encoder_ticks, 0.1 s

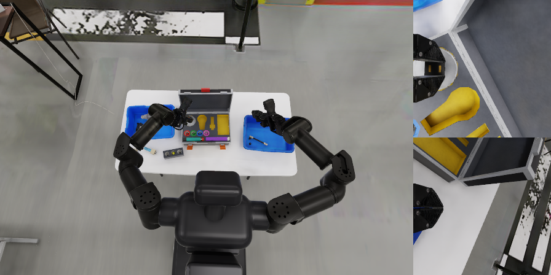R joints -77 -67 86 -102 -84 30 -5, 569 -233 200, 61 37 -71, 52 -86 0, 0. L joints -62 38 -61 -82 83 65 21, 557 164 99, 38 -20 -90, -45 -89 0, 20. Camera 26 19 1330, 31 2 -95, 5 -100 0
1173,1287,3031,889,1088,2393,1991,0,1340,2482,1351,1115,2991,2783,2289,20

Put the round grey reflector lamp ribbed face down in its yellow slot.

1173,1287,3031,889,1088,2393,1991,0,1344,2480,1346,1121,2982,2776,2279,6
